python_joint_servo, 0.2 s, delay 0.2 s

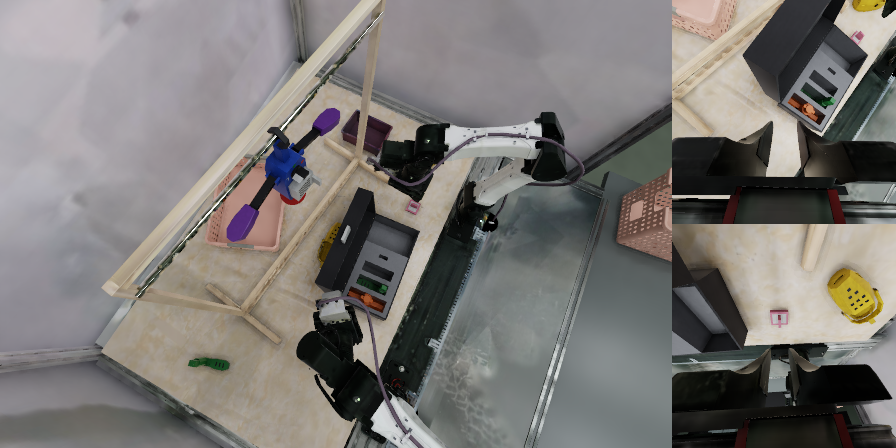R joints 19 79 61 -73 1 19, 174 -236 112, 1 -2 -100, 0 -100 2, 30. L joints -12 57 48 -43 36 22, 213 168 162, 38 -68 -62, -78 -60 18, 39. Camera 206 209 1007, 14 -27 -95, -89 -46 0
right.servo_j([0.329, 1.375, 1.071, -1.268, 0.021, 0.332])
right.gripper.move(0.030)
left.servo_j([-0.207, 0.989, 0.845, -0.749, 0.624, 0.390])
left.gripper.move(0.039)

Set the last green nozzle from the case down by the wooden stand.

left.servo_j([-0.785, 1.148, 0.885, -0.660, 0.485, 0.496])
left.gripper.move(0.040)
